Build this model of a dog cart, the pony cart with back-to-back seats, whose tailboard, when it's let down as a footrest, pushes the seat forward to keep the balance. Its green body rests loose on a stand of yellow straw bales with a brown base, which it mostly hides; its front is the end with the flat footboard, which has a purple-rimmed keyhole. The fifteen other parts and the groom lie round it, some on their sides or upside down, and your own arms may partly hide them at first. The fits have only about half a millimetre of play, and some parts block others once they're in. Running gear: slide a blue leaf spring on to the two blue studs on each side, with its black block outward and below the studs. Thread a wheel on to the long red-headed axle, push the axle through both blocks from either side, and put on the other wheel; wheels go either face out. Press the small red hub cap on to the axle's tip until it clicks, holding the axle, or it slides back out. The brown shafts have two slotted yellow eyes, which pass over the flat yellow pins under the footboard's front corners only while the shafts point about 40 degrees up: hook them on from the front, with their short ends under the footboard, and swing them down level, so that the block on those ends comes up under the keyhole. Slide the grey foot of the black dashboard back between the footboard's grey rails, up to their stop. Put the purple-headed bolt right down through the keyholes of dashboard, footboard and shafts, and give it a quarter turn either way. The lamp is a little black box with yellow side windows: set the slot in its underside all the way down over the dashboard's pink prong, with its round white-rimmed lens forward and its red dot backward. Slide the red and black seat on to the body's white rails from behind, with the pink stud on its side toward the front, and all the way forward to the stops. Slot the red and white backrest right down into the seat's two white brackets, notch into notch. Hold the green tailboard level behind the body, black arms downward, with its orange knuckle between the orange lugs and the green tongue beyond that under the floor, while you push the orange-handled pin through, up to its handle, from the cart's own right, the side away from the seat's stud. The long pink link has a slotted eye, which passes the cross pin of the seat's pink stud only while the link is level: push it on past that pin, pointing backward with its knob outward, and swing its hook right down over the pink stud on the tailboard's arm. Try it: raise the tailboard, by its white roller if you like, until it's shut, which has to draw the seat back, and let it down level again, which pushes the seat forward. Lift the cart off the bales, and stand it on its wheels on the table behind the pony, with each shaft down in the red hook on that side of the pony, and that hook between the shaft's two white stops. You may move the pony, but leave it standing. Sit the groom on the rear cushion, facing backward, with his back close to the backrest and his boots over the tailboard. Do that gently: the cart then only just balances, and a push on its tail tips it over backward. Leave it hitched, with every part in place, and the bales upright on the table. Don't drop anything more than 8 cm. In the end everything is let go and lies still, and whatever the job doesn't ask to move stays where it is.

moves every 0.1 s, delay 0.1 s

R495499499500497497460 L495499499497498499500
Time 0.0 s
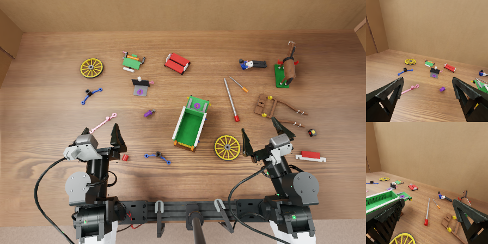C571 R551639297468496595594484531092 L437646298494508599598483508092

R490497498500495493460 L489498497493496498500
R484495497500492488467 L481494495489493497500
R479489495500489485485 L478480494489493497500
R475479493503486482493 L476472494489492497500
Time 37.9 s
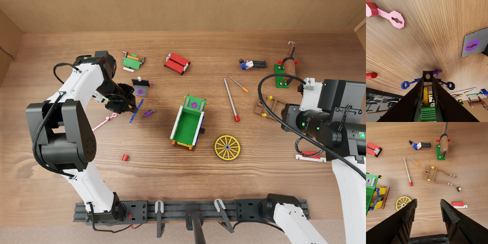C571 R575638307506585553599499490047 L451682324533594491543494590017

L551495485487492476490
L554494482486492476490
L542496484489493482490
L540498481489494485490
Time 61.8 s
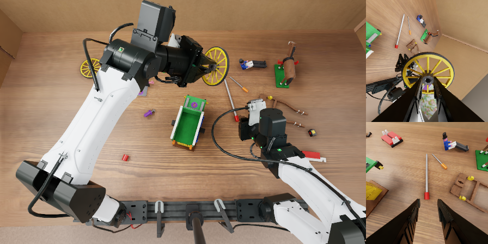C571 R552675318486568572598500519036 L516615327582552525536421550023

R498526488493498498500 L464491475520509484490
R499516487495498499500 L466497469521510485490
R499514487496498499500 L467502466522511487490
R499514487496499499500 L469508462522511489490
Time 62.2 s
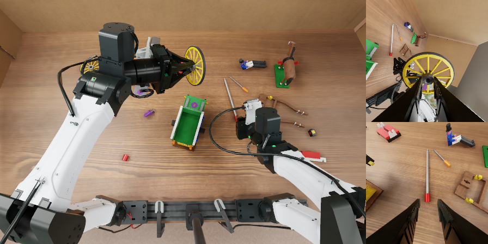C571 R552679319486570570598500519036 L505614327588534533524408532023

R499514487496499499500 L471513460522511491490
R500511490496499499500 L481510464516510494490
R500507494 L484514464515510496490
R500503497 L484518463518510496490
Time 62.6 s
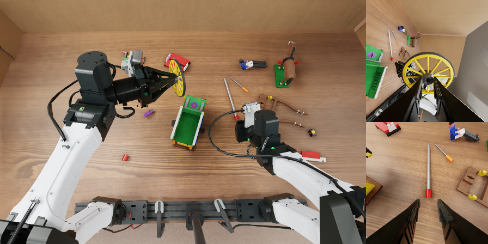C571 R551682317486572568598500520036 L493619320592518535515402510023

R501503497 L484521463517509497490
R500502498 L487525464515508498490
R500501499 L490524466514508499490
R500501499 L492524468512508499490
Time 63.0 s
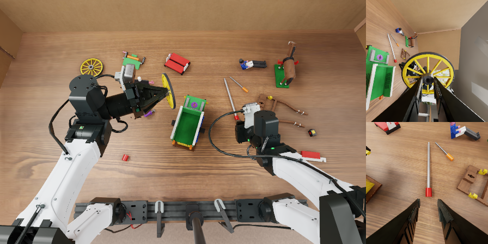C571 R552682316486573567598500520036 L487626314594509534512401493023

L494521471511507499490
L497515475509507500490
L498514478506506500490
L499512481507505500490
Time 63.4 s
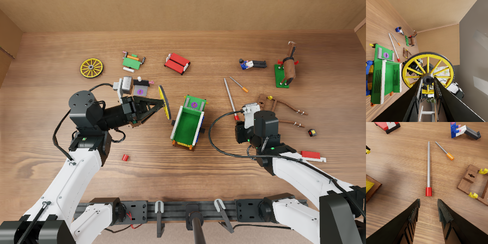C571 R552683316486573567598500520036 L485631310594506532511402485023

L499513482506505500490
L500515483503504500490
L500515485503504500490
L500515485503504500490
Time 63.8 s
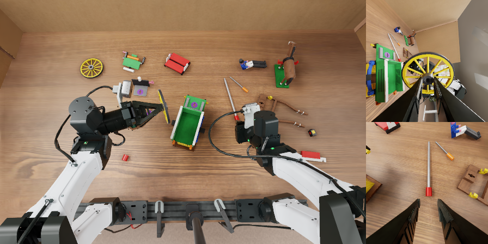C571 R552683316486573567598500520036 L484634307595504531511403479023

L499515485502504500490
L500513486502504500490
L501509487502504500490
L501507487501503501490
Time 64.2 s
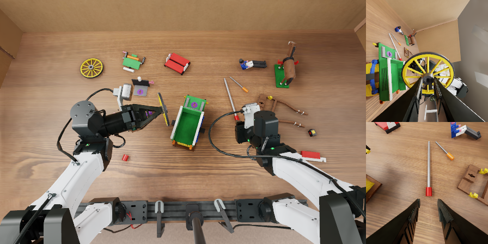C571 R552683316486573567598500520036 L484636307595503531511403477023

L501506487501503501490
L501504488503503500490
L501501488505503500490
L501502490502503500490
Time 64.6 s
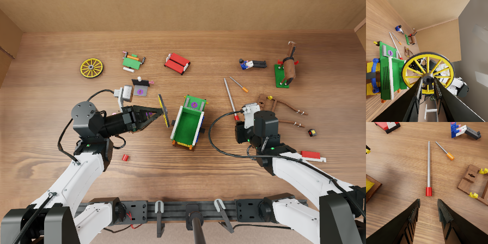C571 R552683316486573567598500520036 L484638306595503530511403477023

L500501493
L500499496
L500500497
hold
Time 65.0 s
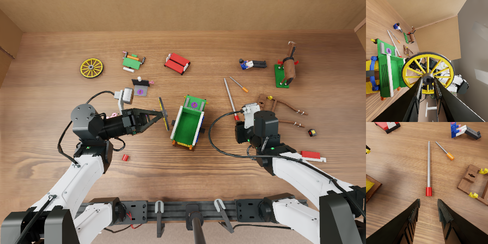C571 R552683316486573567598500520036 L484638304596503528510404475023

hold
hold
hold
R500506505502500500500
R501512509504501500500
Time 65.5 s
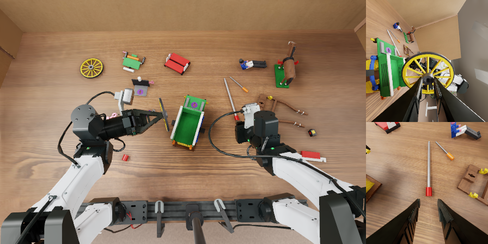C571 R551683316486572568598500520036 L484638303596503528510404475023

R501512506
R501513504
R500509508
R500509509502501500500
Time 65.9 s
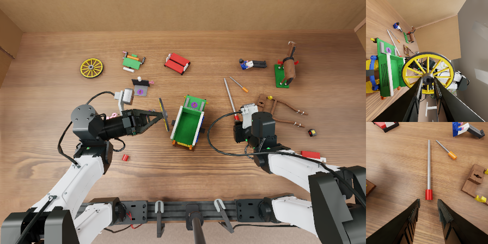C571 R551687318486571569598500520036 L484638303596503528510404475023

R500504508
R500503507
R500503507
R500504508
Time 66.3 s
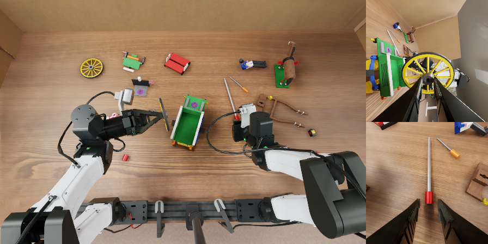C571 R551690320486571569598500520036 L484638303596503528510404475023

R499503509
R499502511
R499499511
R500498509
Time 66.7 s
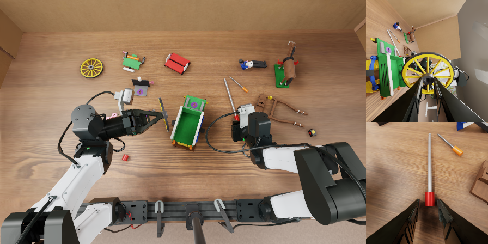C571 R551692320486570570598500521036 L484638303596503528510404475023

R500498507
R500498507
R500498507
R500498507
R501498506
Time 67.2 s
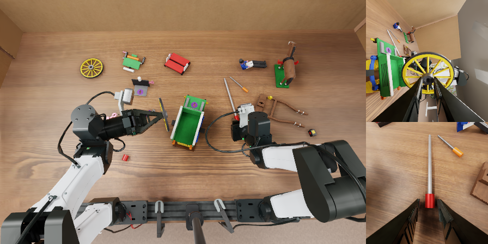C571 R550692321485570570598500521036 L484638303596503528510404475023

R501498506
R501498505
R501498503
R501498502
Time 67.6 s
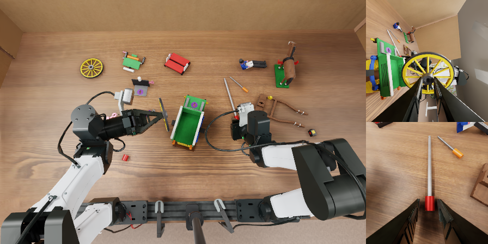C571 R550692322486570570598499521036 L484638303596503528510404475023

R501498502
R501498502
R501498502
R500498501
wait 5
R501498501500500500500
R501497502499500501500
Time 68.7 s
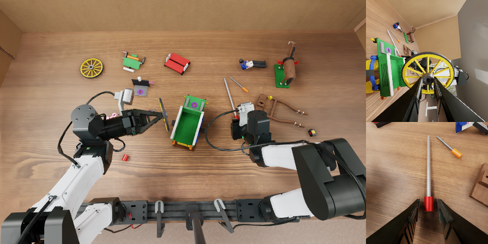C571 R551692322487570570598499520036 L484638303596503528510404475023

R501497501
R500497501
R500497500
R500497500
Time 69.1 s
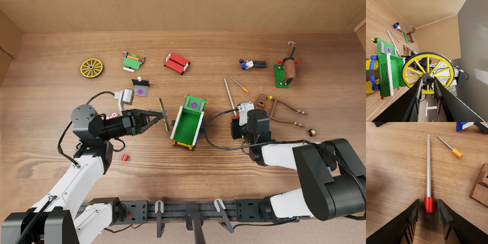C571 R551692322487571569598499520036 L484638303596503528510404475023

R500497500
R500497500
R500497501
R500498501
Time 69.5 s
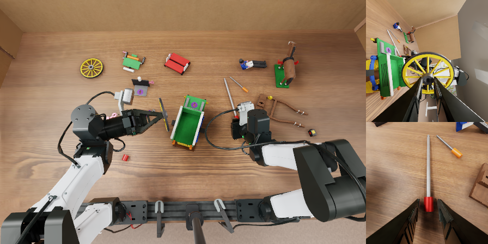C571 R551692322487571569598499520036 L484638303596503528510404475023

hold
hold
hold
hold
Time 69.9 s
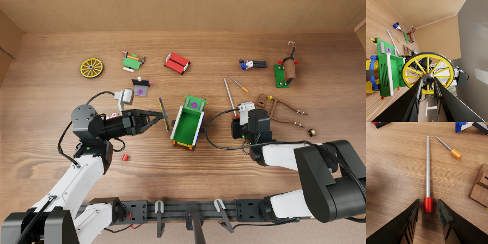C571 R551692322487571569598500520036 L484638303596503528510404475023

hold
hold
R500500500500500499464
R500500500500500499464
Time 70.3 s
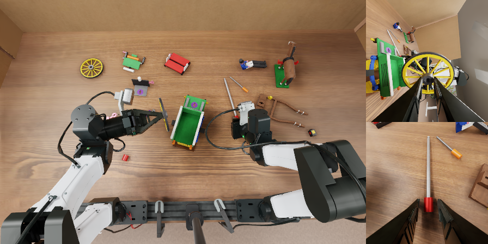C571 R551692322486571569598500520025 L484638303596503528510404475023

R500500500500500499485
R500500500500500499485
R500500500500500499485
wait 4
R500489500
R500478500
R499462502501496499490
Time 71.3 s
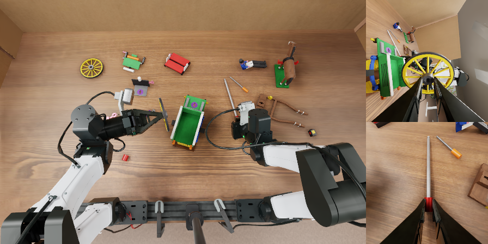C571 R551691322486572568598500520015 L484638303596503528510404475023

R498450507504492498490
R494449510507484496490
R493455510508479495490
R492468506506476494490
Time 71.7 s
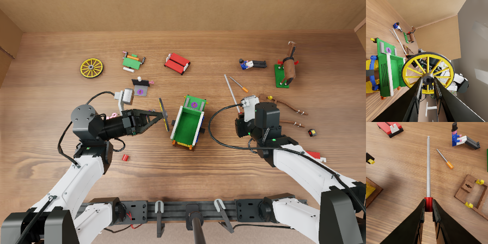C571 R551679321485573567597497525015 L484638303596503528510404475023

R491474504506474494490
R491477505507473494490
R490477505509472494490
R490477504510472494490
